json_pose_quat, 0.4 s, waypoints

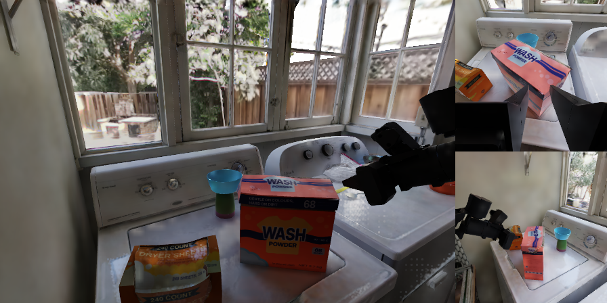R 337 8 274, 84 15 -52, 17 -99 -1, 28. Camera 86 418 462, 85 -43 -30, -45 -89 0
{"arm": {"position": [0.337, 0.008, 0.274], "rotation": [0.046, -0.868, -0.071, -0.489], "gripper": 0.028}}

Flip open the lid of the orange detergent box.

{"arm": {"position": [0.342, 0.026, 0.192], "rotation": [0.091, -0.799, -0.117, -0.582], "gripper": 0.001}}
